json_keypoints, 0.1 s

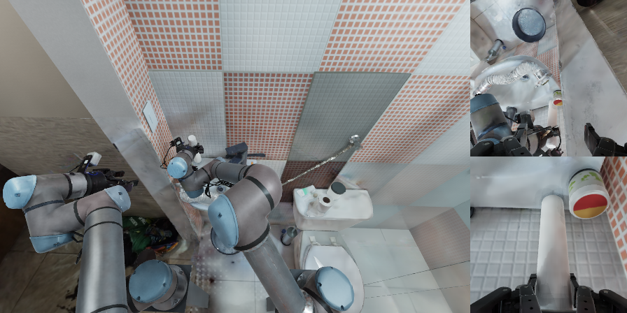R 629 268 159, 87 1 -49, -1 100 1, 42. L 318 440 305, 61 -35 -71, 50 87 0, 75. Camera -78 17 940, 63 2 -78, 3 -100 0
{"right": {"points": [524.5, 266.7, 218.0, 629.5, 237.1, 159.1, 629.1, 299.4, 159.9]}, "left": {"points": [245.1, 482.2, 389.8, 342.0, 481.1, 304.7, 294.7, 399.0, 304.6]}}

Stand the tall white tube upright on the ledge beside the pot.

{"right": {"points": [524.5, 266.4, 217.8, 629.6, 222.9, 158.6, 629.0, 313.0, 159.9]}, "left": {"points": [245.0, 482.0, 389.7, 341.9, 481.0, 304.6, 294.5, 398.9, 304.4]}}
